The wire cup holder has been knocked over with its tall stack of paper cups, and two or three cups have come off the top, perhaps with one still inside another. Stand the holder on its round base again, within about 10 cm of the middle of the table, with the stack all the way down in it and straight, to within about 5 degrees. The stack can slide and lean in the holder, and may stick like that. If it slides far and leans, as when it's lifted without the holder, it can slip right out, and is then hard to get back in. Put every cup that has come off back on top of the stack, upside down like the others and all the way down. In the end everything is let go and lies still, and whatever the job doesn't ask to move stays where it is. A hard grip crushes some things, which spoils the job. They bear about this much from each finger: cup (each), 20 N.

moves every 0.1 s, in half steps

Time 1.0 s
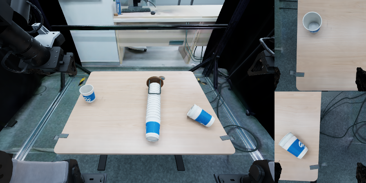C545 R608562333497589545600502501094 L435561335502588547600500497094

R480510497495506504500
R463518496491512506500
R417536494484512511500
R390548491478512512500
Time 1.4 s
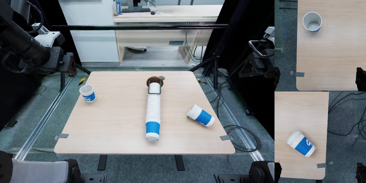C545 R599566333493591541600506503094 L435561335502588547600500497094

R370556490474514512500
R369560492472520511500
R369564492474528505500
R369564492476532501500
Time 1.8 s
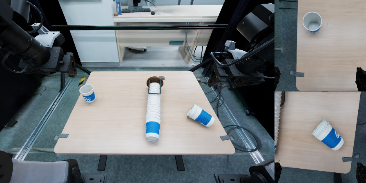C545 R574575330489596526599511503094 L435561335502588547600500497094

R368562494482534496500
R368560494485534493500
R367558496495534490500
R365550499502534489500
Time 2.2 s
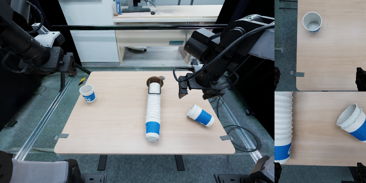C545 R550588326495599516600505495094 L435561335502588547600500497094

R363542501513532489500
R362542502518528490500
R380538501521522492500
R396534502521518492500
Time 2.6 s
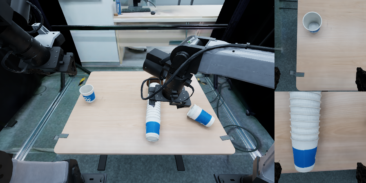C545 R526597323501598520600501490094 L435561335502588547600500497094

R429522505519514493500
R449512506516510493500
R478502510512508496500
R494496510509506496500
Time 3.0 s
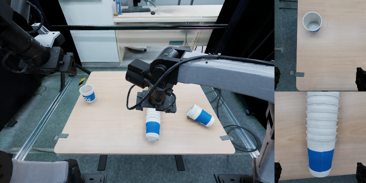C545 R517600323503597525599500488094 L435561335502588547600500497094

R503494511508506495500
R504494509508504495500
R504494509508504495500
R504494509505504496500
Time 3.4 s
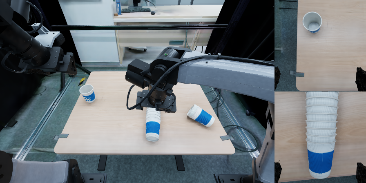C545 R517600323503596526599500487094 L435561335502588547600500497094

R503494507505504496500
R503498502
R507502497
R508504495
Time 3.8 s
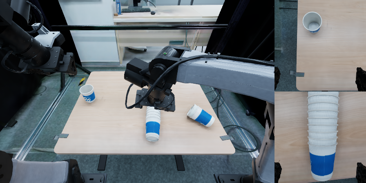C545 R516599324504596529599501485094 L435561335502588547600500497094

R508502495
R507502497
R504500498
hold
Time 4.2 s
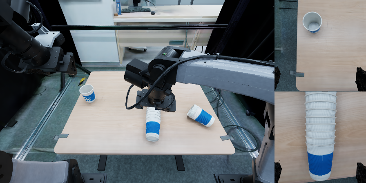C545 R517599324505596528599499485094 L435561335502588547600500497094

hold
hold
hold
R491514515501498506495
R484526530504496509495
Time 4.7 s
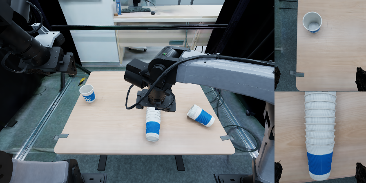C545 R517599324505596529599499485091 L435561335502588547600500497094

R488554542505496508500
R497580550502496504500
R506588548
R501582545
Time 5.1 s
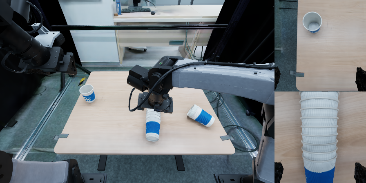C545 R519610329506596529599498484090 L435561335502588547600500497094

R496568537501494506500
R493562531501494506500
R495558527500494504500
R498558522498494503500
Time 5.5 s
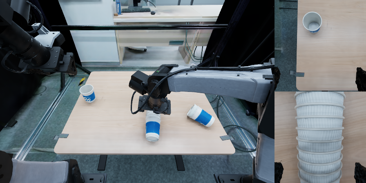C545 R519618333506595529599498484090 L435561335502588547600500497094

R497554520498494503500
R499552516498496503500
R498548515500496504500
R499548513498496503500
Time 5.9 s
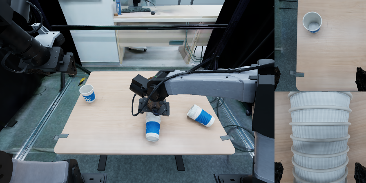C545 R519624335507595529599498484090 L435561335502588547600500497094

R499546513498494503500
R499546513498494503500
R504546509496496502500
R506542506496496502500
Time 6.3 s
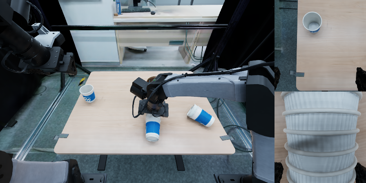C545 R519628337507595529599498484090 L435561335502588547600500497094

R505534503496496502500
R503526502496496502500
R501520503495496504500
R502518501496496502500
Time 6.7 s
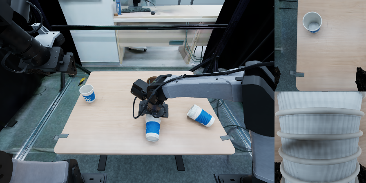C545 R520630337507595529599497484090 L435561335502588547600500497094

R502516501496496502500
R500516500495496504500
R501516498496496502500
R501512498
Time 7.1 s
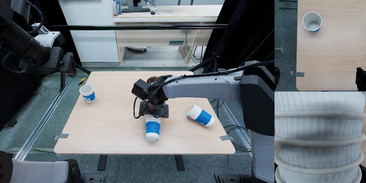C545 R520632337506596528599498485090 L435561335502588547600500497094

R498506499
hold
hold
hold
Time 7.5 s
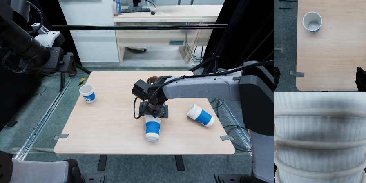C545 R520632337505596528599499486090 L435561335502588547600500497094

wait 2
R503500499500500500495
R503502499500500500495
R503502499500500500494
R499498502502500501494
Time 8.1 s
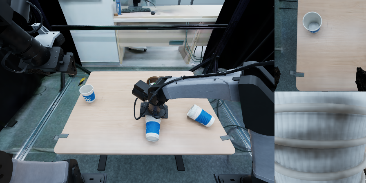C545 R520633337506596527599498486083 L435561335502588547600500497094

R498498503502500501494
R499498502502500501494
R499498502500500500494
R500498500500500500494
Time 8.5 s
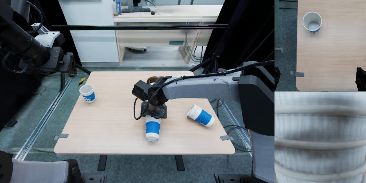C545 R520633337505596528599499486074 L435561335502588547600500497094

R500498500500500500494
R500498500500500500494
R500498500500500500495
hold
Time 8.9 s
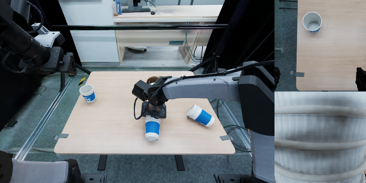C545 R520633337505596528599499486070 L435561335502588547600500497094

R504494493494500499500
R509490485485498498500
R510476487478494498500
R510464487472490499500
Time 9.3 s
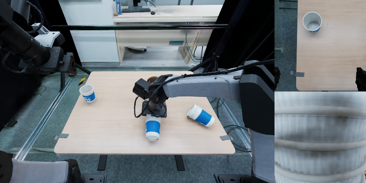C545 R520631337504597523599499487070 L435561335502588547600500497094

R516454493471484501500
R522452499473478502500
R527458505480470502500
R529460511486466503500
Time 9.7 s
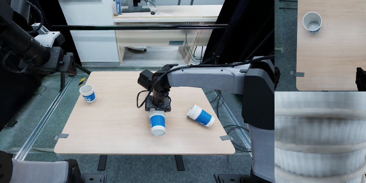C545 R525627339503599512600498495070 L435561335502588547600500497094

R528468508492460502500
R524468503495456504500
R517466499499450506500
R513466494500446507500
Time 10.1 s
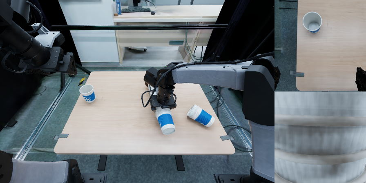C545 R531627341505600508599495513070 L435561335502588547600500497094

R504462493502444508500
R493460496503442511500
R484462492503442514500
R481462493503442514500
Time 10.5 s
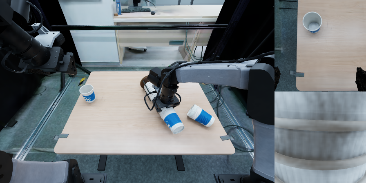C545 R534627340504600506593494535069 L435561335502588547600500497094

R475460499506446518500
R470460507511450521500
R465466507516456524500
R463472510524460526500
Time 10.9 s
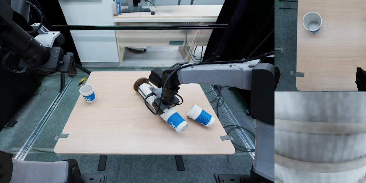C545 R534629340501600507584496554069 L435561335502588547600500497094

R464480509527468528500
R467484508530474532500
R471488506528482531500
R473492502526486530500
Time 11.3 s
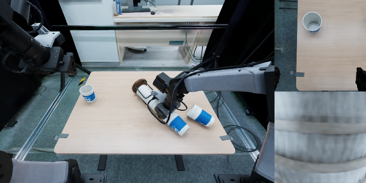C545 R535632339492598516579496561069 L435561335502588547600500497094

R478492498518490525500
R484496492512492519500
R485494491506494513500
R485494491502494508500
